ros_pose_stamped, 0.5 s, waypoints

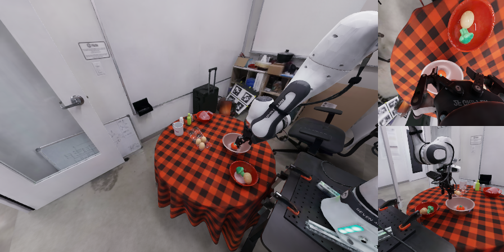R 450 -93 135, 2 -1 -100, 40 91 0, 83. Camera 290 520 748, 58 -52 -63, -68 -73 -3
pose: {position: {x: 0.4500, y: -0.0932, z: 0.1349}, orientation: {x: 0.207, y: 0.978, z: -0.001, w: 0.013}}
gripper: {position: 0.0834}

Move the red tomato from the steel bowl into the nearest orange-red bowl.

pose: {position: {x: 0.5244, y: -0.1570, z: 0.0909}, orientation: {x: 0.206, y: 0.978, z: 0.000, w: -0.002}}
gripper: {position: 0.0833}
